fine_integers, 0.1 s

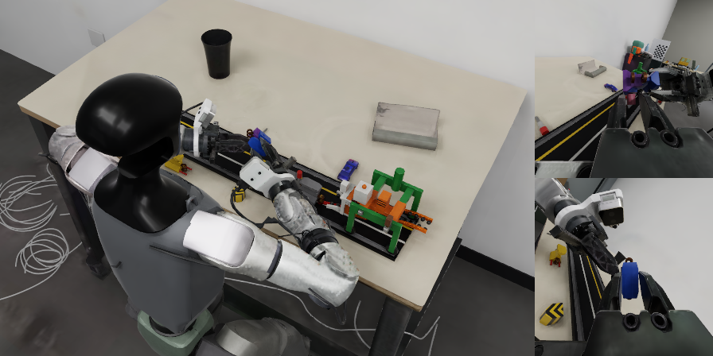R 291 0 159, 52 84 16, 54 -47 69, 22. L 300 37 143, 56 -82 -9, -79 -56 23, 18. Camera -354 -464 923, 56 39 -73, 57 -82 0
29054,-11,15864,-12032,-15047,-22525,2189,30026,3695,14302,17584,-6823,14138,1803

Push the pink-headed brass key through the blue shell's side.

29173,-122,16059,-12019,-15023,-22542,0,30062,3816,14117,17646,-6790,14095,1688
